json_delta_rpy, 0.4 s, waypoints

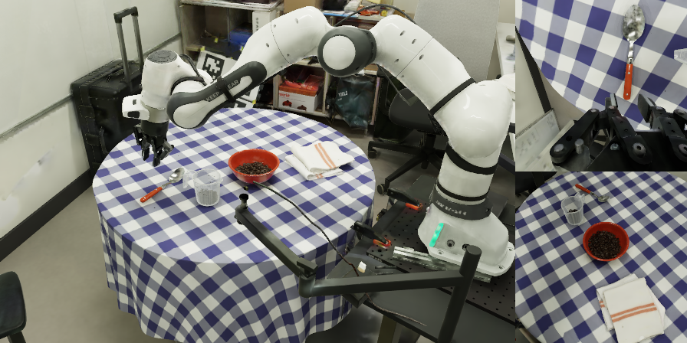R 778 295 131, 28 1 -96, -95 -10 -28, 32. Camera -197 1018 855, 52 -65 -55, -78 -62 0

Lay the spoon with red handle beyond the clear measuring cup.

{"arm": {"position": {"x": -0.2, "y": 1.1, "z": 1.0}, "rotation": {"roll": 0.7, "pitch": 0.2, "yaw": 0.0}, "grip": 0.39}}
